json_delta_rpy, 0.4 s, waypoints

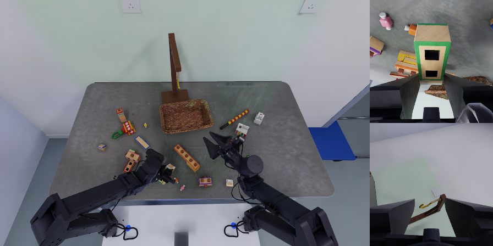R 276 -115 306, 61 73 32, 0 -40 92, 46. L 233 53 88, 50 -51 -70, 59 79 -16, 31. Camera -92 -8 955, 56 -2 -83, -3 -100 1

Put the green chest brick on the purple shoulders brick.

{"right": {"position": {"x": 22.9, "y": 21.7, "z": -49.1}, "rotation": {"roll": -18.5, "pitch": -0.7, "yaw": 3.9}}, "left": {"position": {"x": 23.7, "y": -9.6, "z": 25.1}, "rotation": {"roll": -14.2, "pitch": 0.3, "yaw": 13.1}, "grip": 0.00}}
